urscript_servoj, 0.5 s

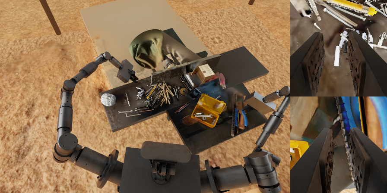R joints 122 -76 -46 -83 29 127 10, 485 -556 142, 11 24 -96, -39 -88 -27, 12. L joints 12 64 0 -34 26 -68 -83, 670 211 112, -4 -63 -78, -100 8 -2, 20. Camera -171 41 1240, 53 6 -85, 11 -99 0
servoj([2.1265, -1.3208, -0.7956, -1.4555, 0.5137, 2.2137, 0.1765]) # right
rq_move(215) # right
servoj([0.2164, 1.1226, 0.0057, -0.5999, 0.4482, -1.1805, -1.4561]) # left
rq_move(190) # left

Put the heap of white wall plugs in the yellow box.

servoj([2.1269, -1.3171, -0.7956, -1.4568, 0.5123, 2.2130, 0.1760]) # right
servoj([0.2385, 1.1970, 0.0284, -0.5029, 0.4424, -1.1950, -1.3862]) # left
rq_move(187) # left
